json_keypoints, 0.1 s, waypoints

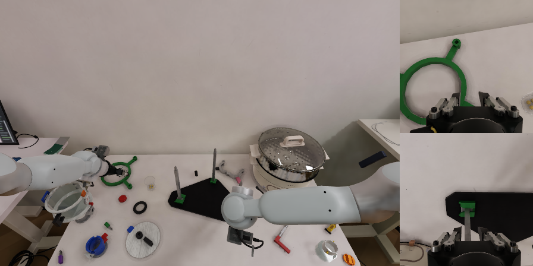R 495 -140 100, 50 -12 -86, 26 97 1, 31. L 689 392 58, 48 -12 -87, -20 -98 2, 34. Camera 100 -9 833, 76 2 -65, 2 -100 -1
{"right": {"points": [434.8, -125.4, 202.8, 488.2, -164.8, 99.5, 501.3, -115.1, 100.1]}, "left": {"points": [631.6, 406.4, 161.8, 684.0, 365.3, 58.4, 695.0, 418.6, 57.1]}}

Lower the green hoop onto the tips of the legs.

{"right": {"points": [435.3, -124.6, 202.7, 488.0, -165.2, 99.5, 501.4, -114.9, 99.7]}, "left": {"points": [634.9, 409.9, 157.1, 687.6, 370.1, 53.3, 699.0, 423.4, 53.0]}}
